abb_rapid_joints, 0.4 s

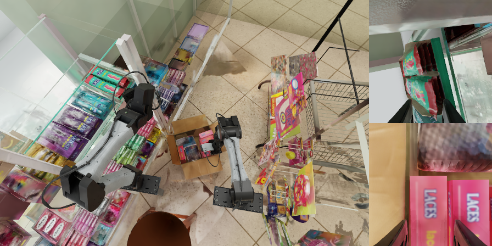R joints 13 189 102 -10 -24 -104, 311 -91 188, -18 37 -91, 90 43 0, 41. L joints -16 67 54 -27 -53 57, 327 277 831, 66 64 -39, -29 -25 -92, 28. Camera -72 -74 1496, 40 13 -91, 16 -98 -7
T_ROB_R: MoveAbsJ [12.8,188.5,102.5,-9.6,-24.1,-104.2], vmax, fine, tool0;
T_ROB_R: g_MoveTo 41.3;
T_ROB_L: MoveAbsJ [-16.0,66.7,54.2,-27.5,-53.3,57.4], vmax, fine, tool0;
T_ROB_L: g_MoveTo 27.5;

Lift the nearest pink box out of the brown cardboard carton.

T_ROB_R: MoveAbsJ [12.9,190.8,104.9,-10.6,-24.2,-104.0], vmax, fine, tool0;
T_ROB_R: g_MoveTo 40.9;
T_ROB_L: g_MoveTo 27.9;
